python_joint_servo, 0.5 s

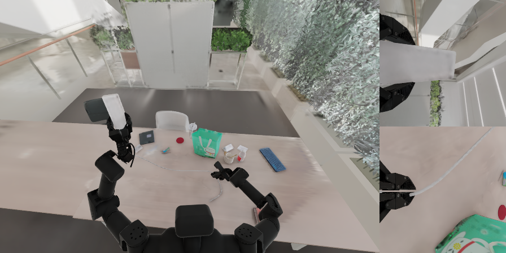R joints -48 -51 58 -93 -45 46 22, 552 -184 67, 38 46 -80, 78 -63 0, 5. L joints -64 52 -5 -119 78 52 60, 547 426 768, 87 38 31, 38 -92 6, 76. Camera -51 0 1299, 70 2 -71, 3 -100 -1
right.servo_j([-0.835, -0.888, 1.004, -1.623, -0.788, 0.801, 0.388])
right.gripper.move(0.005)
left.servo_j([-1.120, 0.916, -0.082, -2.077, 1.355, 0.904, 1.040])
left.gripper.move(0.076)

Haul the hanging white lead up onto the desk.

right.servo_j([-0.881, -0.987, 1.098, -1.508, -0.614, 0.576, 0.702])
right.gripper.move(0.000)
left.servo_j([-0.731, 0.979, 0.149, -2.126, 1.372, 0.910, 1.132])
left.gripper.move(0.055)
